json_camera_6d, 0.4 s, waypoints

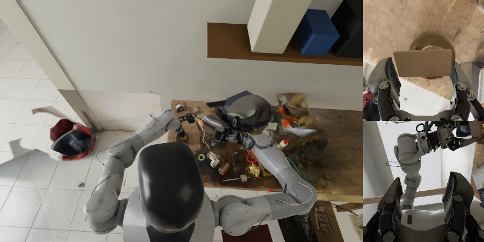R 194 61 1120, -92 -27 28, 6 61 79, 66. L 2 78 1320, 28 35 89, 47 76 -45, 81. Camera 1243, 1 -52 -85
{"right": {"position": [0.194, 0.061, 1.120], "rotation": [0.387, -0.741, 0.548, 0.059, 0.613, 0.788], "gripper": 0.066}, "left": {"position": [0.002, 0.078, 1.320], "rotation": [0.835, -0.548, -0.051, 0.471, 0.760, -0.448], "gripper": 0.081}}

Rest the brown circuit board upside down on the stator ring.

{"right": {"position": [0.194, 0.061, 1.120], "rotation": [0.388, -0.740, 0.550, 0.058, 0.614, 0.787], "gripper": 0.066}, "left": {"position": [0.002, 0.086, 1.328], "rotation": [0.837, -0.544, -0.048, 0.468, 0.760, -0.452], "gripper": 0.040}}
